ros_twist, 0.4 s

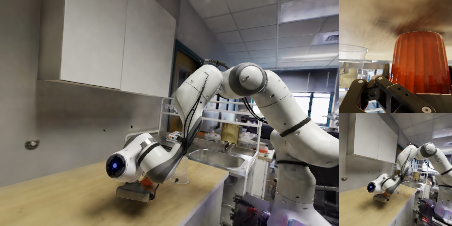R 575 152 50, 33 -84 -43, 93 36 0, 84. Camera 85 759 389, 54 -84 -5, -83 -55 9

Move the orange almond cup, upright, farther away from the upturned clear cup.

twist: {linear: {x: -0.038, y: 0.095, z: 0.024}, angular: {x: 0.00, y: 0.00, z: 0.00}}
gripper: {position: 0.088}
